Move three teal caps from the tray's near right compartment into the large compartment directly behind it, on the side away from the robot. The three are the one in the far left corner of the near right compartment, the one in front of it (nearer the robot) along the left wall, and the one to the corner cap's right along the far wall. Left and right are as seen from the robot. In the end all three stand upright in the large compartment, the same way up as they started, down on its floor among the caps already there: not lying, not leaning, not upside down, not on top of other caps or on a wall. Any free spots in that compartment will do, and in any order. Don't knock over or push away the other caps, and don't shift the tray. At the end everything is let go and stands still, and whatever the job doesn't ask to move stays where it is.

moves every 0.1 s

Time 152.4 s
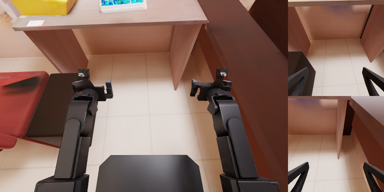C560 R563609334501538592600498500099e576603214 L449609332500538593600500500099e439604211

R499488496503500500500 L500488504 B500500501
R495476492506499500500 L501475508
R494457487510499500500 L502451517503500500500
R494448482511499500500 L502435522505500500500
R494441480513499500500 L502428524506501500500
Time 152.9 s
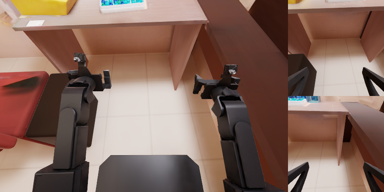C560 R562597331500529596600498501099e576603210 L449598336500542591600500500099e439604219

R495438480514500500500 L501431522505501500500
R495440479514500500500 L500433521505500500500
R494442479513500500500 L500434520505500500500
R494453482511499500500 L500445516505500500500
R495461486509499501500 L500455512504501500500
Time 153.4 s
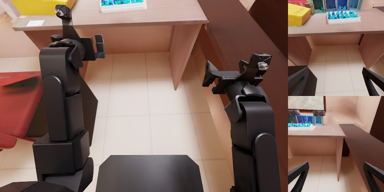C560 R561571323500508600600497500099e575602207 L449569346500539592600499500099e439601242

R497480491504500501500 L500478505
R497491494 L499489502
R497498497 L499496500
R497498497 L499497499
R497498497 L499497499
R497498497 L499497499
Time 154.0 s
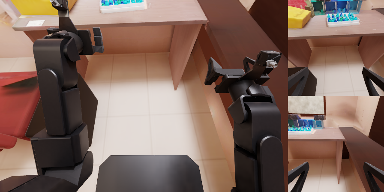C560 R561566321500504600600498500099e575602207 L449565347501539592600499499099e438600246

R497499498 L500498499
R498501498
hold
hold
hold
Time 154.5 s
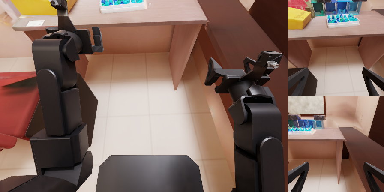C560 R561566321500504600600498500099e574602207 L449564347501538592600499499099e437600247

hold
B505500500
B510500500
B515500500
B519500500
B521500500
B521500500
B521500500
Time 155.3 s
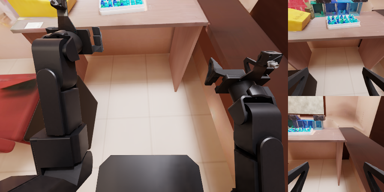C560 R564570320502504600600498498099e576607206 L453568348502538592600499498099e440604248

B521500500
B521500500
B521500500
B521500500
B521500500
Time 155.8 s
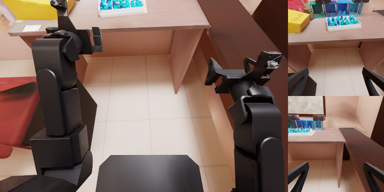C559 R562568323502504600600498499099e574605208 L451566350502538592600499498099e438602250

B521500500
B521500500
B520500500
B520500500
B520500500
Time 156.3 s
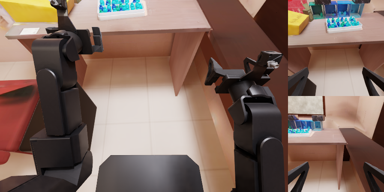C559 R561568322502504600600498498099e573605208 L450566350502538592600499498099e437602250

B521500500
B521500500
B521500500
B521500500
B521500500
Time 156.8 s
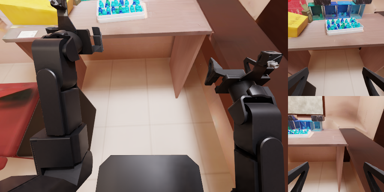C561 R557573324501504600600498499099e570610210 L445572351501538592600499499099e433608250

B521500500
B521500500
B521500500
B521500500
B521500500
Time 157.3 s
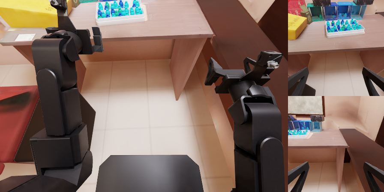C560 R564566322502504600600498498099e575602207 L452564350503538592600499497099e439600250

B520500500
B520500500
B520500500
B521500500
B521500500
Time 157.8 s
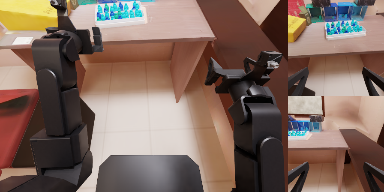C559 R562570321502504600600498498099e573606207 L450568350503538592600499497099e437604250

B521500500
B521500500
B521500500
B521500500
B521500500
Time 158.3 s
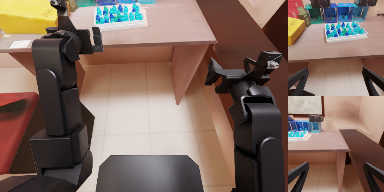C560 R561570321502504600600498498099e573606207 L450568349502538592600499498099e437604249

B521500500
B521500500
B521500500
B520500500
B520500500
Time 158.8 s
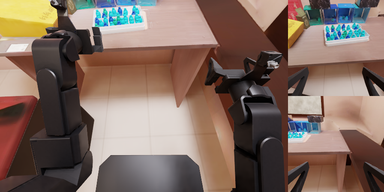C560 R562570321502504600600498498099e573606206 L450568349503538592600499497099e437604249

B520500500
B521500500
B521500500
B521500500
B521500500
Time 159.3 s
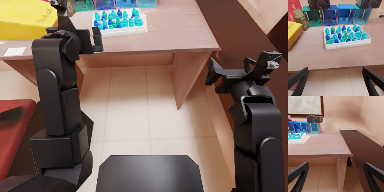C560 R561569321503504600600498497099e572605206 L450567350504538592600499497099e436603250

B521500500
B521500500
B521500500
B521500500
B521500500
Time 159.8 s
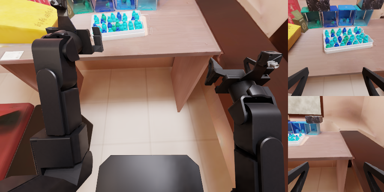C559 R567570321502504600600498498099e579607206 L455568348502538592600499498099e443604248

B521500500
B520500500
B520500500
B520500500
B521500500
